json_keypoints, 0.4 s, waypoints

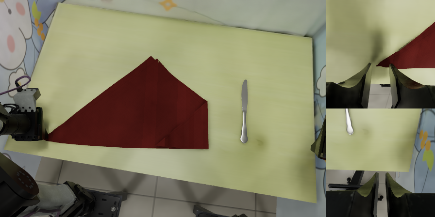R 246 -354 220, 40 2 -92, 5 -100 0, 12. L 178 420 23, 27 -5 -96, 15 -99 9, 29. Camera 88 -3 802, 30 6 -95, 18 -98 0
{"right": {"points": [198.4, -355.9, 330.3, 245.4, -337.9, 220.3, 246.9, -369.4, 220.3]}, "left": {"points": [145.5, 426.0, 138.0, 181.6, 396.0, 24.8, 174.4, 444.6, 20.4]}}

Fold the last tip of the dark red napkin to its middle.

{"right": {"points": [198.5, -356.0, 330.4, 245.5, -338.2, 220.4, 247.1, -369.2, 220.4]}, "left": {"points": [148.6, 428.4, 133.1, 182.7, 394.7, 20.3, 175.7, 443.6, 14.5]}}
